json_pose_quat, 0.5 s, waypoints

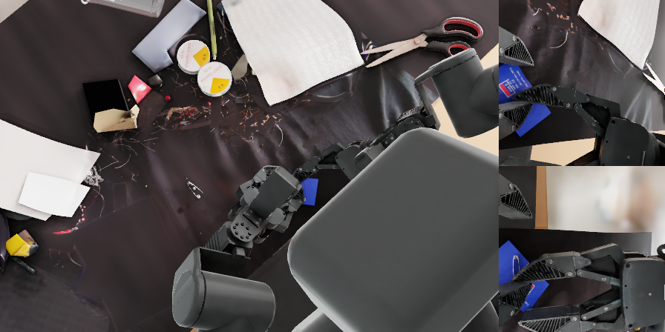R 168 -55 7, 2 84 -54, 100 3 8, 75. L 218 -52 16, 17 -65 -74, -98 -21 -3, 46. Camera 138 91 1028, 14 -11 -98, -60 -80 0
{"right": {"position": [0.168, -0.055, 0.007], "rotation": [0.318, -0.598, -0.644, -0.356], "gripper": 0.075}, "left": {"position": [0.218, -0.052, 0.016], "rotation": [0.214, 0.722, -0.590, 0.291], "gripper": 0.046}}

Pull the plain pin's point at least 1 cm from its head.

{"right": {"position": [0.168, -0.059, 0.002], "rotation": [0.314, -0.602, -0.646, -0.349], "gripper": 0.074}, "left": {"position": [0.214, -0.039, 0.008], "rotation": [0.189, 0.769, -0.535, 0.296], "gripper": 0.045}}
